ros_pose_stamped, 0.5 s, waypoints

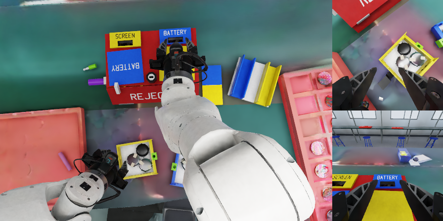R 562 10 154, 85 5 -53, 6 -100 0, 55. L 223 201 57, 30 -14 -94, -58 -81 -6, 56. Camera 301 -1 868, 9 5 -99, 0 -100 -5
right_pose: {position: {x: 0.5615, y: 0.0098, z: 0.1544}, orientation: {x: -0.874, y: -0.026, z: -0.485, w: 0.012}}
right_gripper: {position: 0.0551}
left_pose: {position: {x: 0.2226, y: 0.2014, z: 0.0572}, orientation: {x: 0.938, y: -0.305, z: 0.165, w: 0.023}}
left_gripper: {position: 0.0557}

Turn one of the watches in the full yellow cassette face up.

right_pose: {position: {x: 0.5614, y: 0.0100, z: 0.1541}, orientation: {x: -0.874, y: -0.026, z: -0.485, w: 0.012}}
right_gripper: {position: 0.0557}
left_pose: {position: {x: 0.2232, y: 0.1364, z: 0.0498}, orientation: {x: 0.922, y: -0.248, z: 0.287, w: 0.079}}
left_gripper: {position: 0.0554}
